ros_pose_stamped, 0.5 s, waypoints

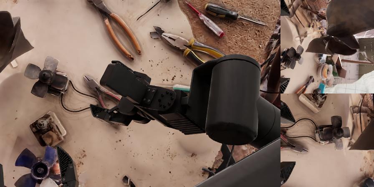R 337 64 64, 50 48 -72, 65 -75 -5, 75. L 267 230 178, 95 -13 -27, -14 -99 -3, 108. Camera 169 47 811, 17 -7 -98, -39 -92 0
right_pose: {position: {x: 0.3368, y: 0.0645, z: 0.0644}, orientation: {x: -0.873, y: -0.316, z: -0.340, w: 0.150}}
right_gripper: {position: 0.0747}
left_pose: {position: {x: 0.2672, y: 0.2301, z: 0.1778}, orientation: {x: 0.795, y: -0.065, z: 0.603, w: 0.033}}
left_gripper: {position: 0.1080}

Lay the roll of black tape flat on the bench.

right_pose: {position: {x: 0.2890, y: -0.0221, z: 0.0760}, orientation: {x: -0.949, y: -0.197, z: -0.223, w: 0.101}}
right_gripper: {position: 0.0834}
